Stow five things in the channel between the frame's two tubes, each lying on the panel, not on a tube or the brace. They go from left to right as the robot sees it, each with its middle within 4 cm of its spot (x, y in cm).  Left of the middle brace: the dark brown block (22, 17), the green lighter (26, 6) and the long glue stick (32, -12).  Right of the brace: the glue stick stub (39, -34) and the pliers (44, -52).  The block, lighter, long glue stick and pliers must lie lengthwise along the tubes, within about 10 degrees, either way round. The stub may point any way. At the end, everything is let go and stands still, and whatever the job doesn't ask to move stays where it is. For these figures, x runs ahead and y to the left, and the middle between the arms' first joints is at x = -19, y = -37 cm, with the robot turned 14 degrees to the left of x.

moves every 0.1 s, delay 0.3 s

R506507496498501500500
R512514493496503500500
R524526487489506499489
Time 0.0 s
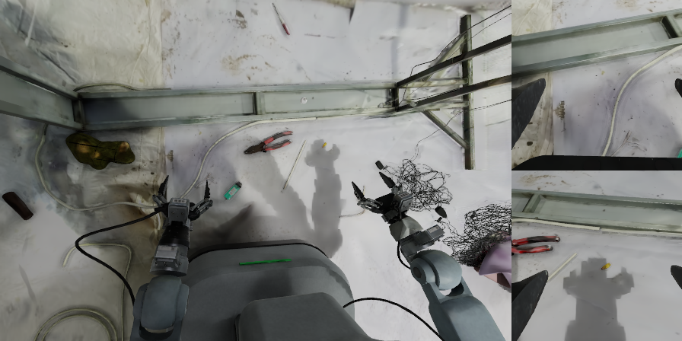C600 R613662240477560576595500530102e638567107 L476660240509559580599501487101e459583095

R531532484485509499489
R534533484482511499480
R534535483480513499486
R534533486479513499479
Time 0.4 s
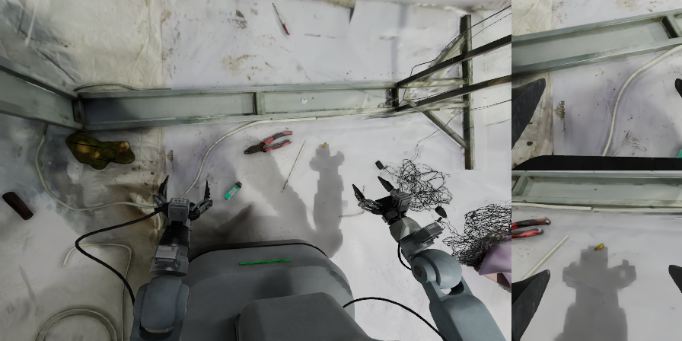C600 R621671235483571569598503522093e639569108 L476660240509559580599501487101e459583095

R533533486479514499486
R534533486479513498480e515516530
R533536484479513499486e538498545
R535535484481511498483
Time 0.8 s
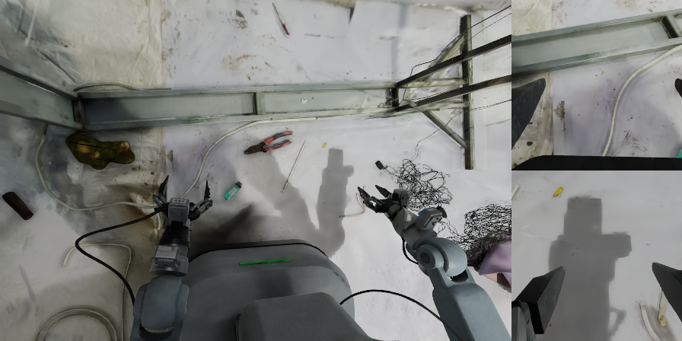C600 R635686227495589545600505501069e642573116 L476660240509559580599501487101e459583095

R535535482483508498490
R526527485489506499492e522493534
R522519490494503498500
R510510494497501499500
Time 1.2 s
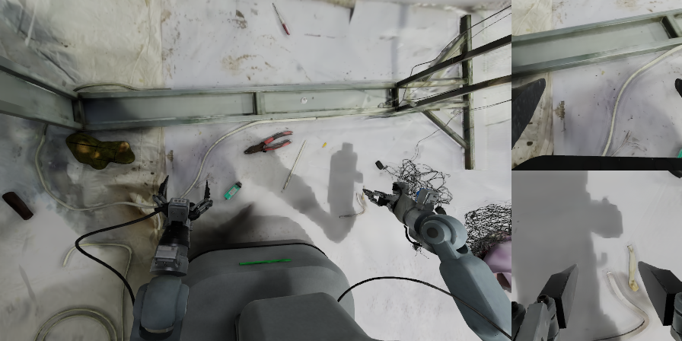C600 R646699220501598520598502483050e652574130 L476660240509559580599501487101e459583095

R504503498e503498505
Re503497504
hold
hold
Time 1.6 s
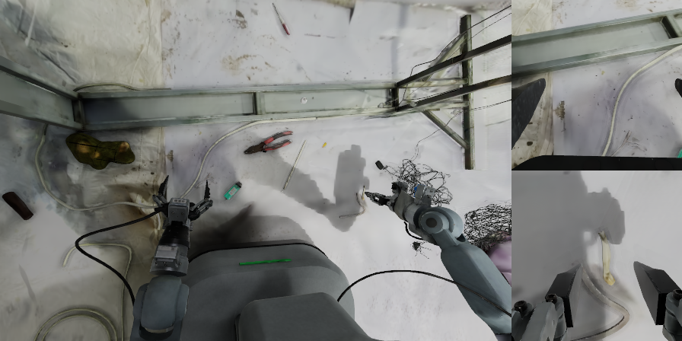C600 R651704218503599514598500480046e656573137 L476660240509559580599501487101e459583095

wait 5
R499502498500500500494
R499504496500499500494
R499505494500498500495e511488510
R498504494e514484514
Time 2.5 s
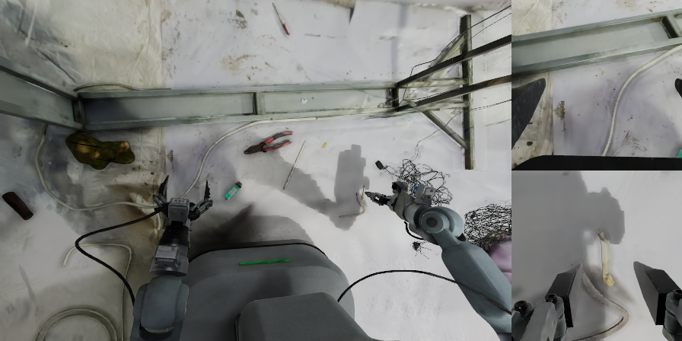C600 R652704218504599514598499480045e657571138 L476660240509559580599501487101e459583095

R500504494499498500493
R498505494499498500494
R499505495e508491511
R499505496500499500493e510489515
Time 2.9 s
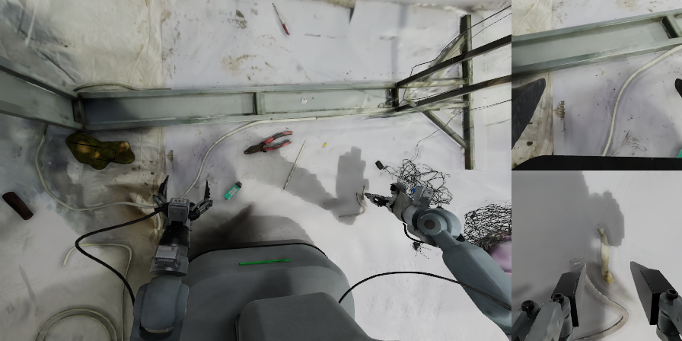C600 R651706216503599514598500482038e660568142 L476660240509559580599501487101e459583095

R501506495500497500494
R498505495
R499505496
R499506498500498500500e504496510
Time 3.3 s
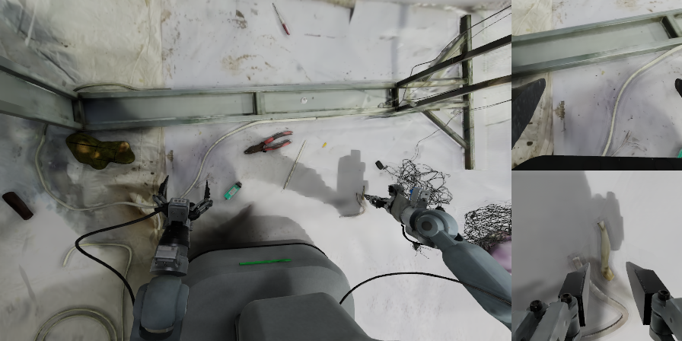C600 R651708215503599514599500484030e662566145 L476660240509559580599501487101e459583095

R498505498e506495513
R500505498
R499507498
R499505498
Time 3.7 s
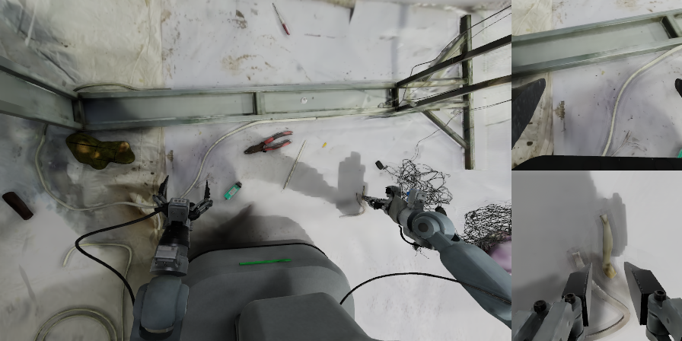C600 R651710214502599514599500486029e663565147 L476660240509559580599501487101e459583095

R499504499e502498507
R499504501e503498509
R500504500
R499504499
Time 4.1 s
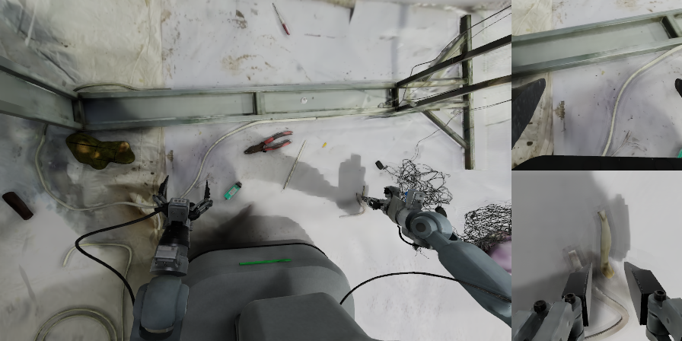C600 R651712213502599514599500486029e663565149 L476660240509559580599501487101e459583095

R499505500
R498505500
R498505500
R498505499e501500506
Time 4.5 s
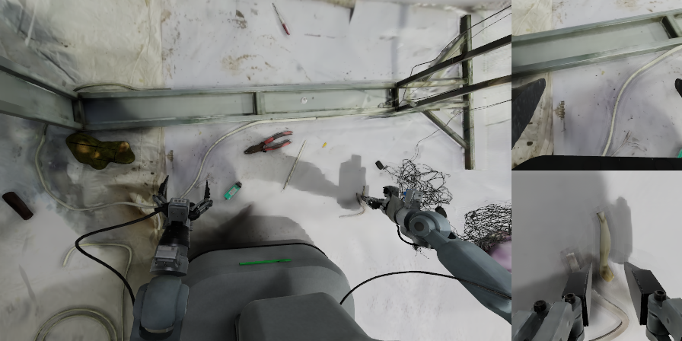C600 R651713213503599514599499486029e663566151 L476660240509559580599501487101e459583095

R500500500
hold
R500499499
R500499499
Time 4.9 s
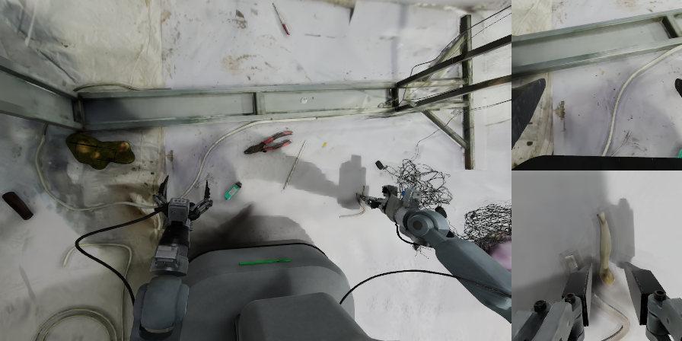C600 R652714214503599514599499487029e664566152 L476660240509559580599501487101e459583095

R499500499500500500471
R497500499500500500471
R497500499500500500482
R498501499500500500493
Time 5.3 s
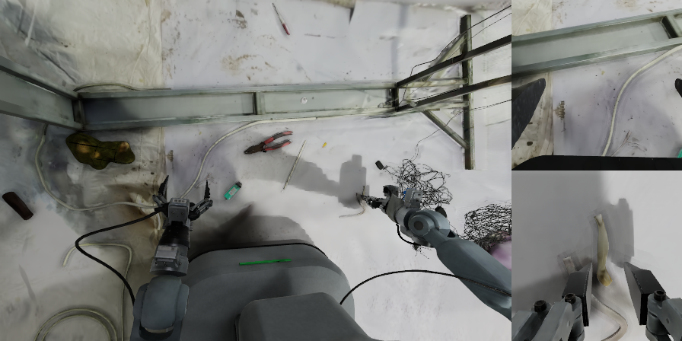C600 R652714214503599514599499486018e664565152 L476660240509559580599501487101e459583095

R499501499500500500493
R500500499500500500493
R500496499
R500491500
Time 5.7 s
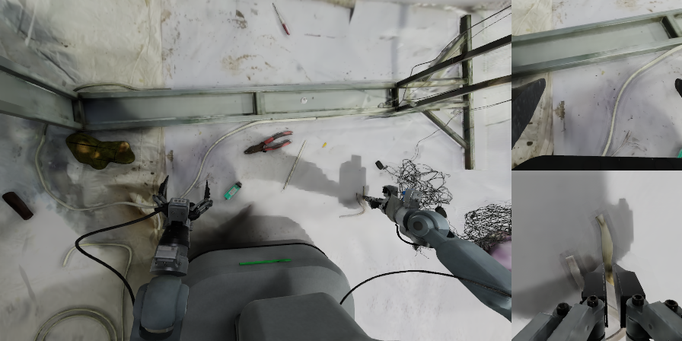C600 R652714214503599515599499486008e664564153 L476660240509559580599501487101e459583095

R501480501e510477509
R500472502e513468511
R499469500
R497470499
R498477501
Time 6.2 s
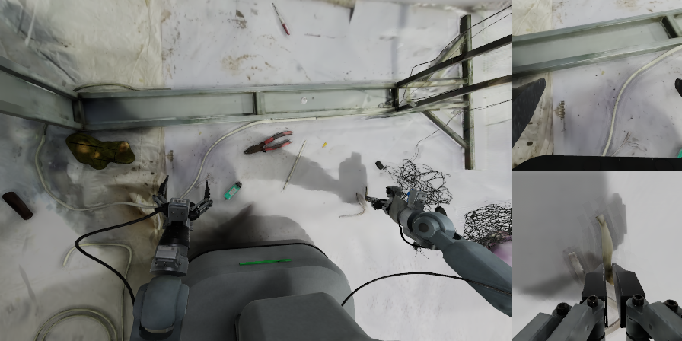C600 R652707214503599515599499486008e667558155 L476660240509559580599501487101e459583095

R498485501
R498493499
R500497500
hold
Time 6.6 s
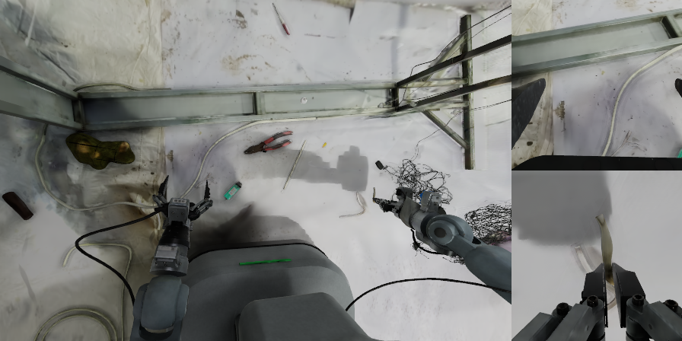C600 R651697214503599514599499486008e670548158 L476660240509559580599501487101e459583095

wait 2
R494500508500498500493
R486500516500496500493
R471499531501492500493
R462498541501489499493
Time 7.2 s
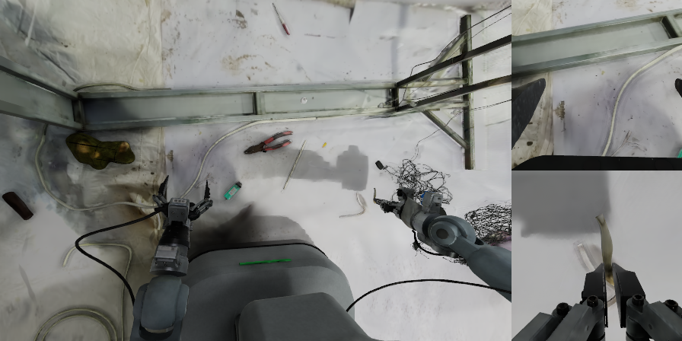C600 R651697214503599514599499488008e670548158 L476660240509559580599501487101e459583095

R455498549502486500493
R454498551502484500493
R455499550502482500493e489532529
R456499550502481499493e495514551
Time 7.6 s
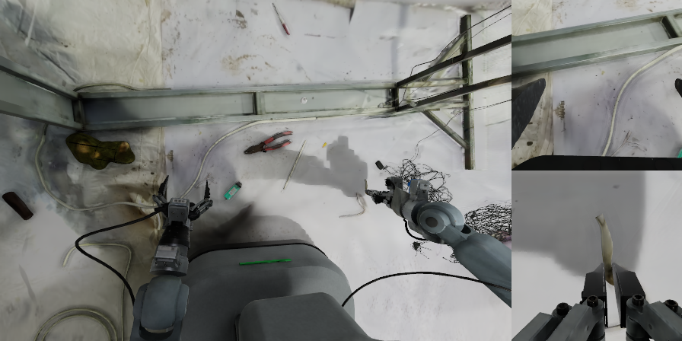C600 R638697227502599514600497503008e667559160 L476660240509559580599501487101e459583095

R458499548502479498493
R459498547501478498493
R460499546501478498493e489491572
R462498548502477497493
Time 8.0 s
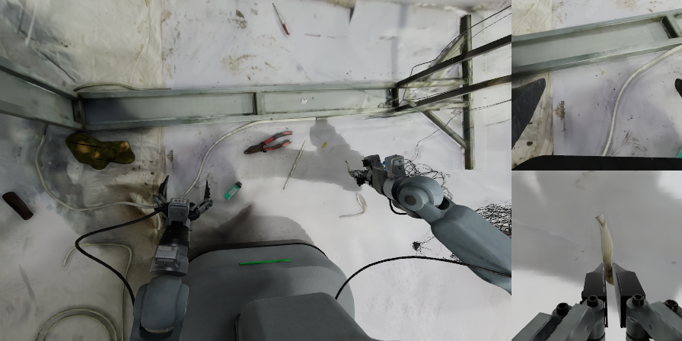C600 R619697246499599517595496530008e662568175 L476660240509559580599501487101e459583095

R463499547502477497493
R462499547501478498493
R464499548501478497493
R464498549502479497493
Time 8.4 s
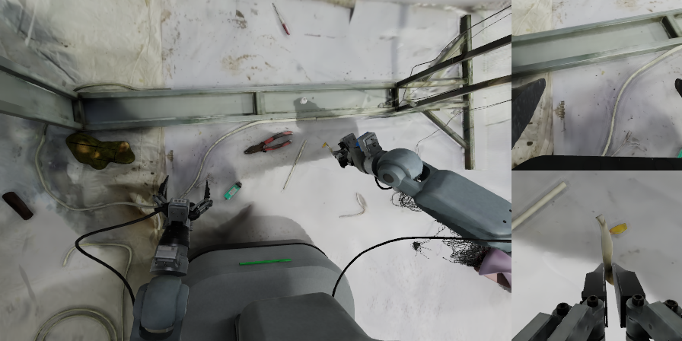C600 R600697263495598517580494559008e655566201 L476660240509559580599501487101e459583095

R464498549502480497493
R463499549502480498493
R462499551502482498493e450489548
R464499551502484497493e445489545
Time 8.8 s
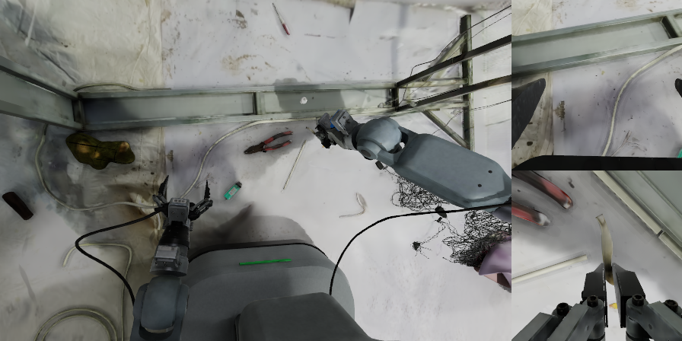C600 R583697280492598516557491581008e640564223 L476660240509559580599501487101e459583095

R468506550502485497493
R471515546502488498493
R485527532501493497493
R495535519501497498493
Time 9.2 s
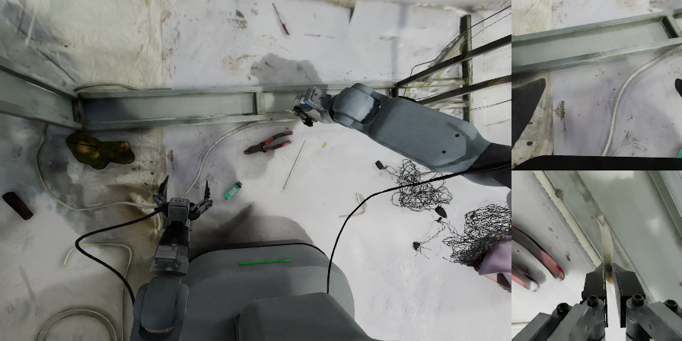C600 R564697298489598515534490593008e620564238 L476660240509559580599501487101e459583095

R505531508
R507521504
R505512504
R502509501
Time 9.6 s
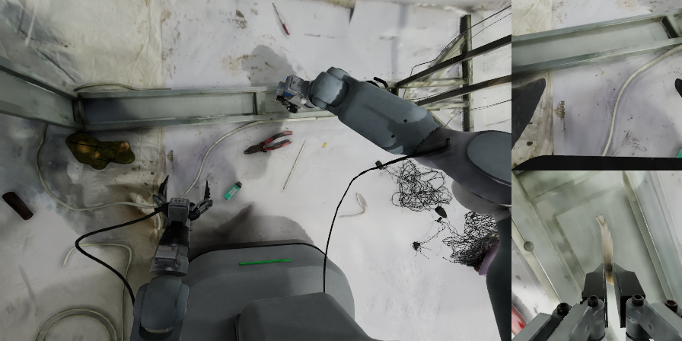C600 R557709306488598515527488596008e603571241 L476660240509559580599501487101e459583095

R502505500500500499515
R502502500500500499515
R501500501500500499512
hold
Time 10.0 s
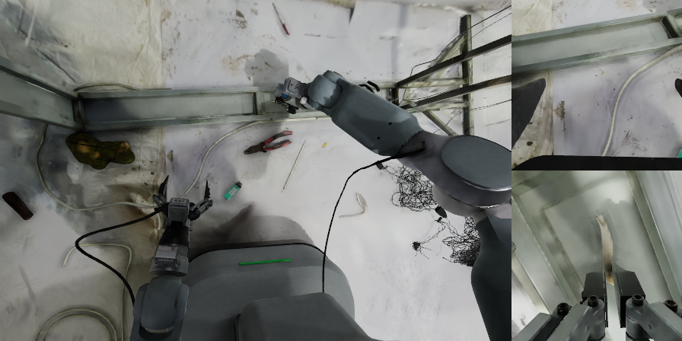C600 R559713307489598516528488595009e599575240 L476660240509559580599501487101e459583095

hold
hold
hold
hold
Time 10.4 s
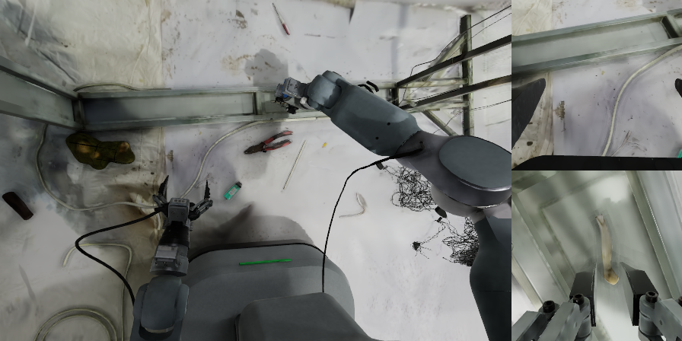C600 R559713307490598516528487595021e600574241 L476660240509559580599501487101e459583095

R500490500
R500480500
R495466494500497500500
R490459486499493500500
R482467468497485498517
R479478455495479496517
R476490444493475496529
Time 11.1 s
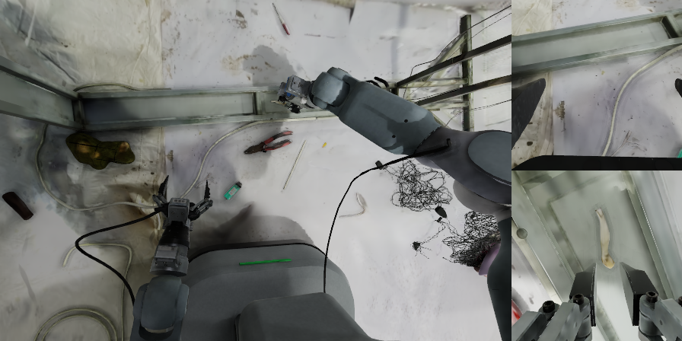C600 R559702304491599515524488596021e606567243 L476660240509559580599501487101e459583095

R479495447494474495520
R480497448495476495526
R480497449495478496517
R485498461497485497514
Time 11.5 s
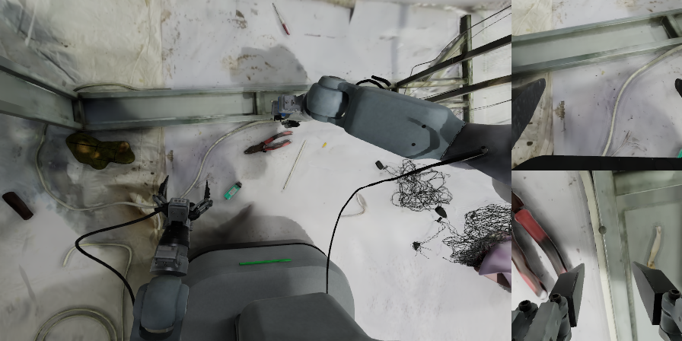C600 R552696285495600505491494599052e608557246 L476660240509559580599501487101e459583095

R489499473498491499506
R495499488499496500500
R498498497
R499498501
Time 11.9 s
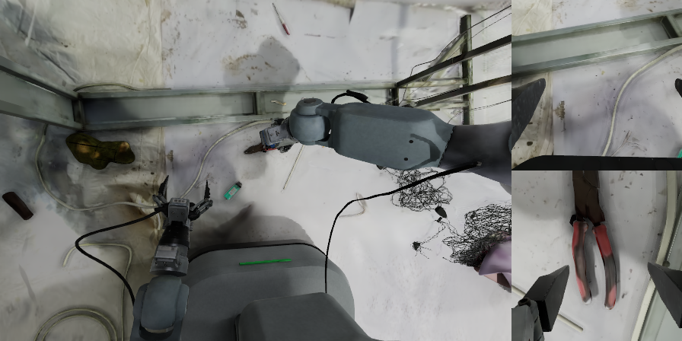C600 R546696269499600500469500595071e604554248 L476660240509559580599501487101e459583095

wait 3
R499509498
R500520496
R501533494
R502538494
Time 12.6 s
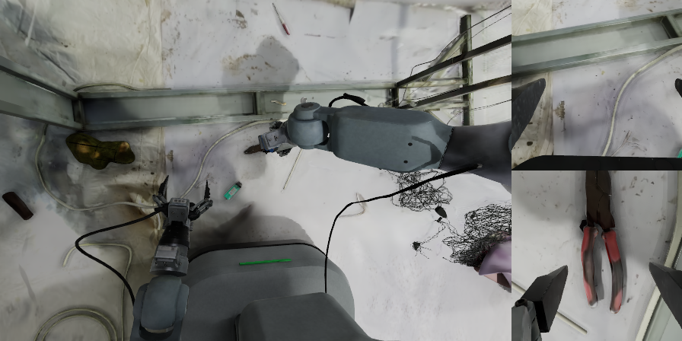C600 R546696269499600500467500595072e602556248 L476660240509559580599501487101e459583095

R502531497
R502522499
R501513502
R501509501
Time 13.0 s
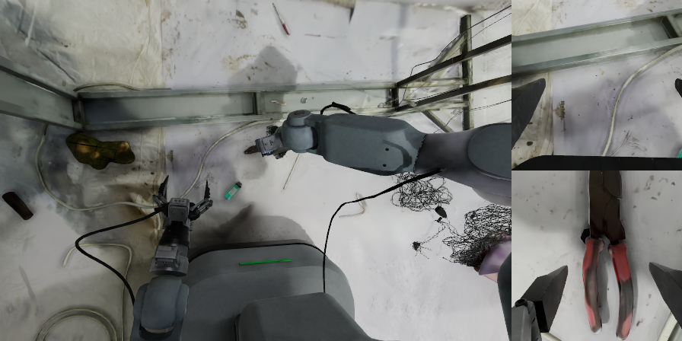C600 R546709266499600499467501594072e599563246 L476660240509559580599501487101e459583095

R501505500501501499460e503508496
R500503500501501499460e504507496
R499502497499501501464
R500501498499500501478
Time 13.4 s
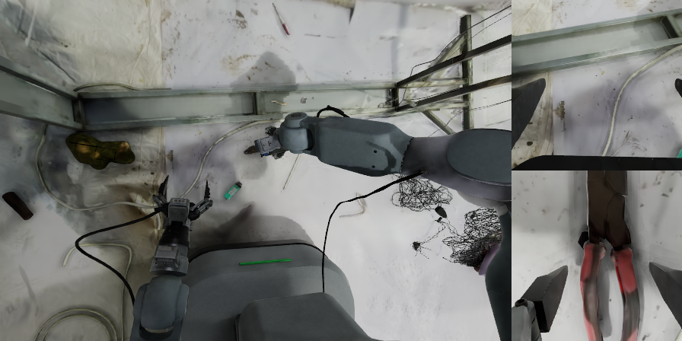C600 R546713267500600501467500594061e598566245 L476660240509559580599501487101e459583095

R500501499500500500478
R500501499500500500478
R500493499
R500484499
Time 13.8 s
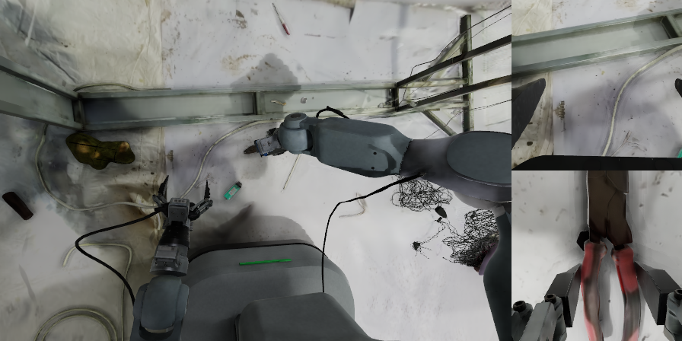C600 R546713267499600500468500595047e599567244 L476660240509559580599501487101e459583095

R499470501
R498461504
R496466503
R496474502
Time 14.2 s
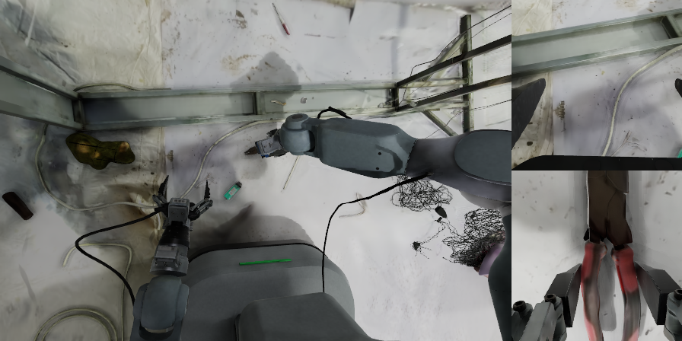C600 R547708266500600500468500595047e601564245 L476660240509559580599501487101e459583095

R498486500
R499493502
R499497502
R499497503
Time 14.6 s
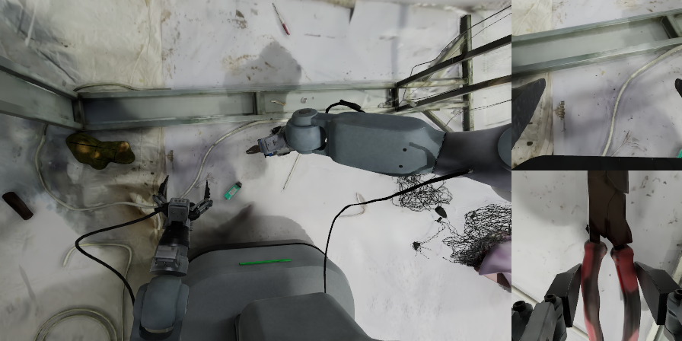C600 R546698266500600500468500595047e605557247 L476660240509559580599501487101e459583095

R499497503
R499498502
hold
hold
hold
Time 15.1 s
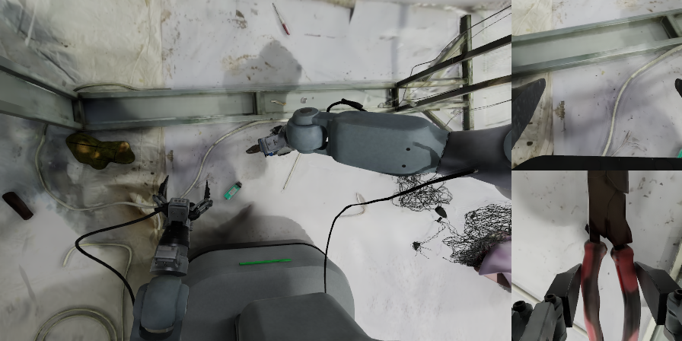C600 R546697266499600500468500595047e605556247 L476660240509559580599501487101e459583095

R509500507
R518500513501501500490
R535500528503502500490
R544500536503502500490
R553499542504504500490
R555499544505504500490
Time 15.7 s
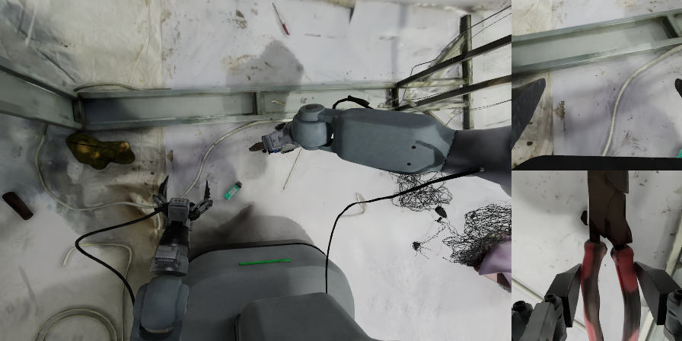C600 R552697271498600501468499595047e609555246 L476660240509559580599501487101e459583095

R557500544505504500490
R556500543505505500490
R557499544506505500490
R557500543505504500490e515509490
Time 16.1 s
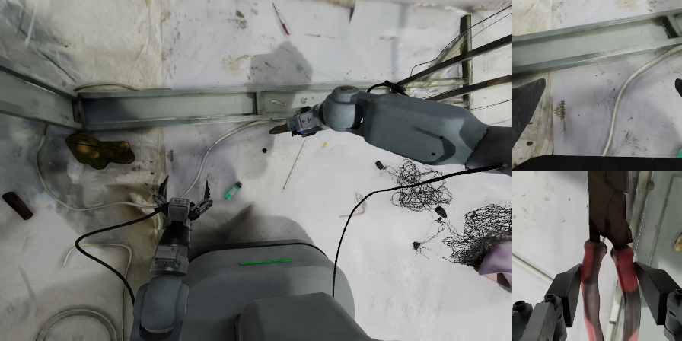C600 R572697287497600506473493596047e617553244 L476660240509559580599501487101e459583095

R555507540504504500490e507518491
R551512538504504500490
R539523527502503499490
R525531518
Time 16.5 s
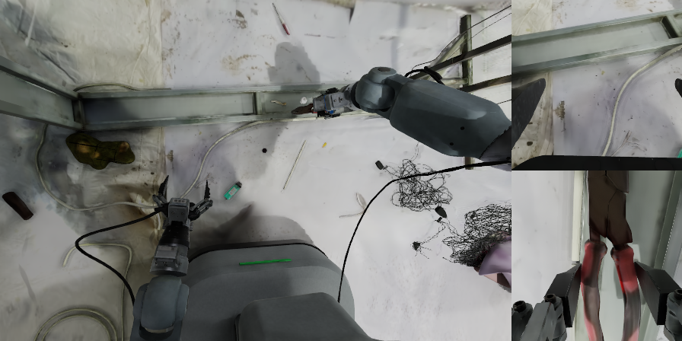C600 R593697305496599513478487597047e620556241 L476660240509559580599501487101e459583095

R512529507
R509521503
R506513503
R502509501
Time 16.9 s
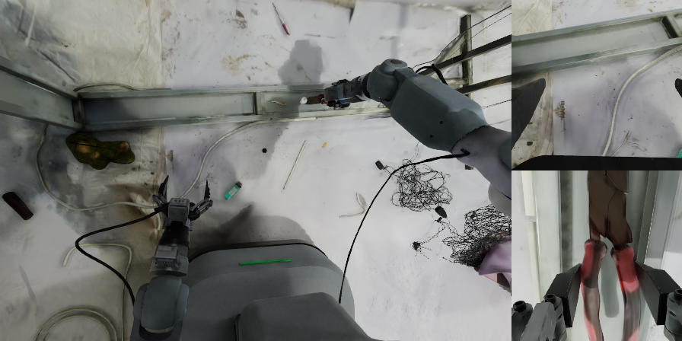C600 R602707312496599514480485597047e614567240 L476660240509559580599501487101e459583095

R502505500501500500514e499506497
R502503500501500500513
R501502499500500500511
R500503498
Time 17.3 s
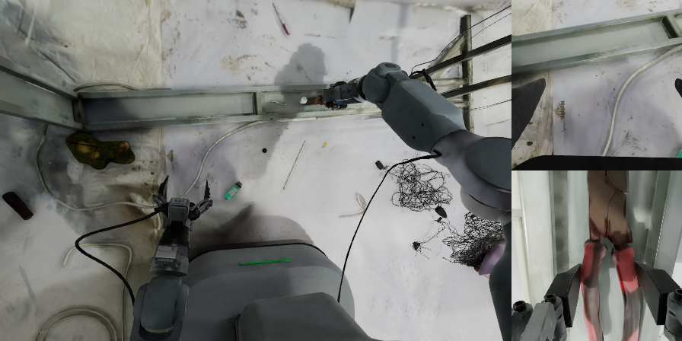C600 R603710313497599515480485597048e610572239 L476660240509559580599501487101e459583095

R500503498
R499503497
R500502498
hold
